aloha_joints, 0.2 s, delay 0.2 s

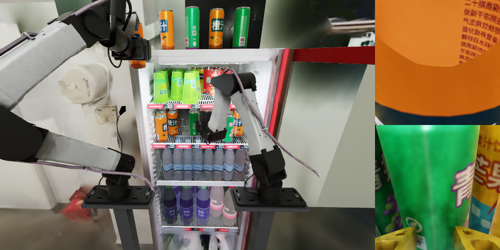R joints 28 126 47 68 30 7, 476 -67 71, 99 -4 -16, -4 -100 -4, 24. L joints -28 41 74 -47 -26 -6, 221 193 432, 98 -3 -21, -4 -100 -1, 55. Camera -413 -2 428, 92 3 -38, 3 -100 -1
[-0.496, 0.724, 1.291, -0.814, -0.446, -0.098, 0.59, 0.495, 2.196, 0.824, 1.185, 0.527, 0.127, 0.26]

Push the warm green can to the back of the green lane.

[-0.585, 0.620, 1.056, -0.689, -0.564, -0.137, 0.15, 0.516, 2.192, 0.721, 1.232, 0.507, 0.115, 0.25]
